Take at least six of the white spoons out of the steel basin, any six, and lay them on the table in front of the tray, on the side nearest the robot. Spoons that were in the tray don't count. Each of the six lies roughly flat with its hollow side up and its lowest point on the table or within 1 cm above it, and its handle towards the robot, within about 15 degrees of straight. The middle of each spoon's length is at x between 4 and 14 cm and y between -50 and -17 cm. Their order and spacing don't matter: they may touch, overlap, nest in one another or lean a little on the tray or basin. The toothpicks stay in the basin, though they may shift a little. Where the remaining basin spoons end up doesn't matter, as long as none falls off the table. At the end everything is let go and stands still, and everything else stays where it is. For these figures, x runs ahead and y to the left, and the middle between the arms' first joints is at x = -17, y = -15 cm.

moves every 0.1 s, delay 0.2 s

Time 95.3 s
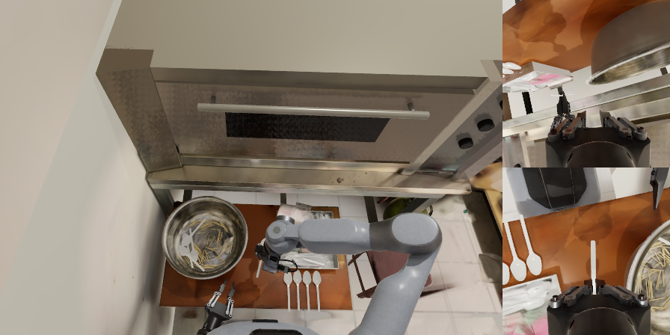C560 R518798318484599503404484522006e607680307 L490779299534523591411475539024e433723155

R521522472501494494495 L499498501
R520522472501493494495 L499497502
R520522472501492495495 L499498502
R520522472500493495495 L499498502
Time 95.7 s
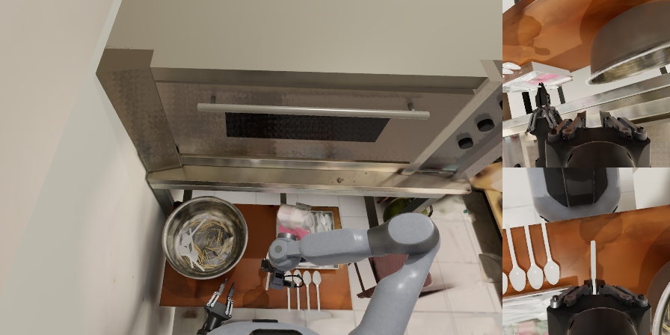C560 R526807310491599505401490513006e607682307 L489779299534523591411475539024e432723155

R512514481499496497495
R509514485499497497495
R510516487501497497495
R511517483500496497495
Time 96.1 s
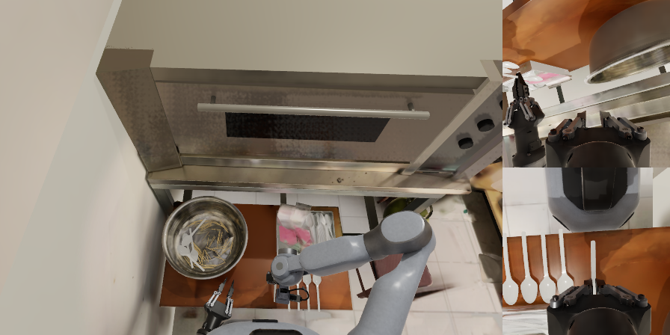C560 R532813302496600506400496506006e605684309 L489778299533522592411475538024e432723155

R507510488499498498495
R504510493
R502512496
R503513496499499499495
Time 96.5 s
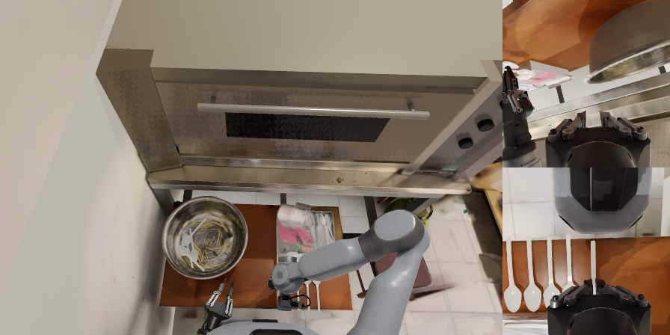C560 R535818298499600507400499502006e602686311 L489778300533522592411475538024e432723155

R502510496
R502508496
R502508497
R502508498
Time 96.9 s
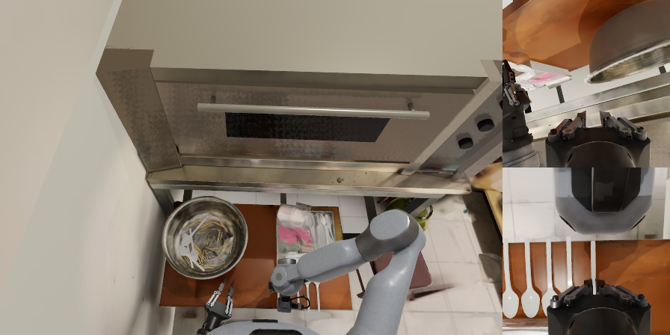C560 R535822297499600506400499502006e601689312 L489778300533522592411475538024e432723155

R502508498500499499495
R502507498
R501504497500500500514
R501502498500500500513
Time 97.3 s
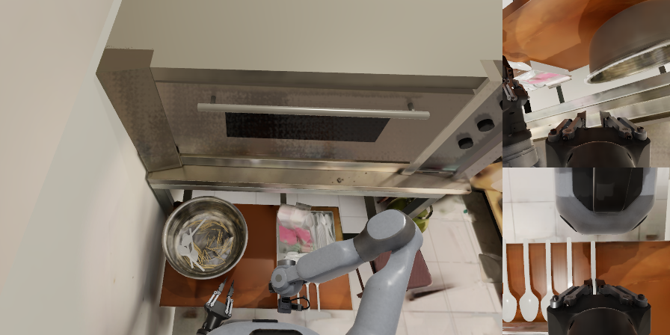C560 R536825297500600506400500501006e600691312 L489778300533522592411475538024e432723155

R501501497499500500510
R501501497
R501501498
R501501498
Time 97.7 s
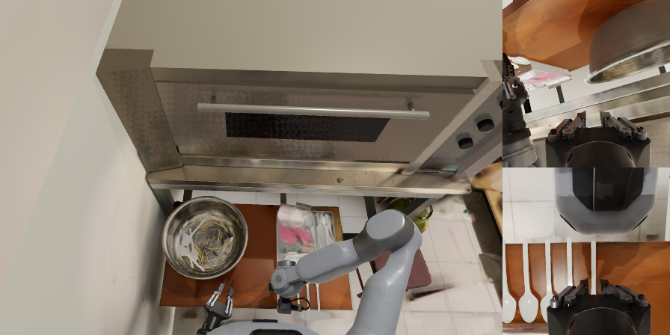C560 R536825297500600507400500501017e600691312 L489778300533522592411475538024e432723155

R501501498
hold
hold
hold
hold
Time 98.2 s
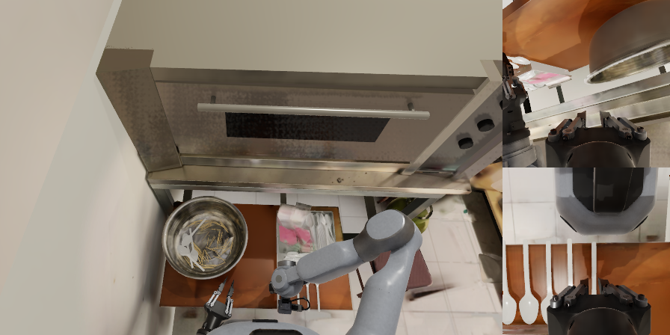C560 R536825296500600506400500501017e601691312 L489778300533522592411475538024e432723155

R496485505500503501500
R493471509500506501500
R485465522501512503500
R479469528500517504500
R477472533500519505500
R476474533500519505500
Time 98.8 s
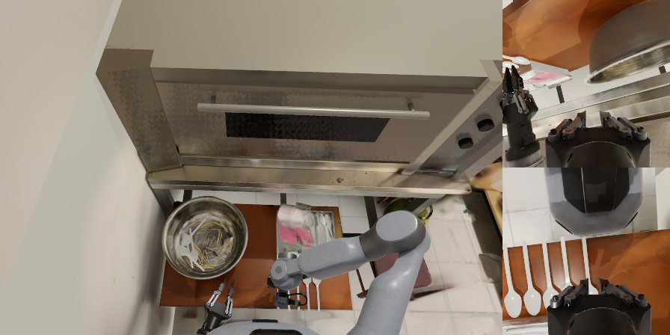C560 R533817299498600504401498511017e603687310 L489778300533522592411475538024e432723155

R476475531500519504500
R475475530500519504500
R474475527499519504500
R473475526499519505500
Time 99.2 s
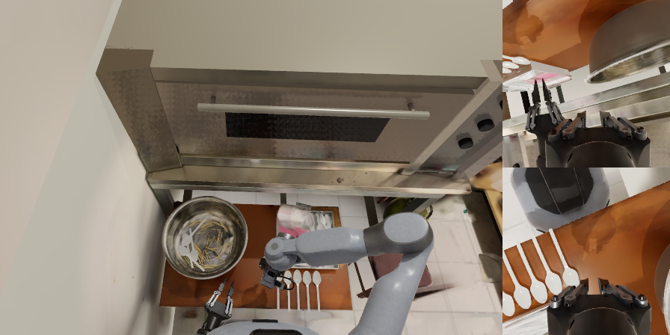C560 R523806311493600504409492542017e606686309 L489778300533522592411475538024e432723155

R471477522499518505500
R472479518498518504500
R472483514497518504500
R473487513497518505500
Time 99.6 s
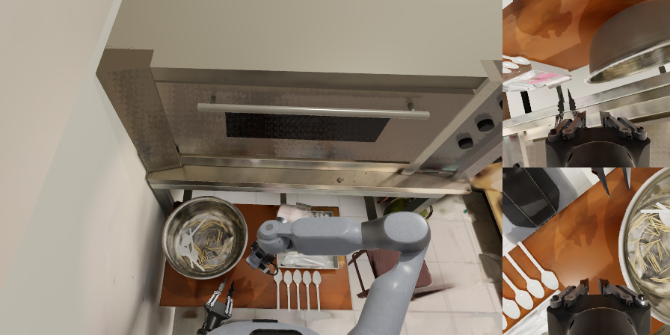C560 R512796320487599504425488565017e604687310 L489778300533522592411475538024e432723155

R473492510497519505500e488502506
R473495507497519505500e476472505
R475498507498518504500
R480500510499518503500
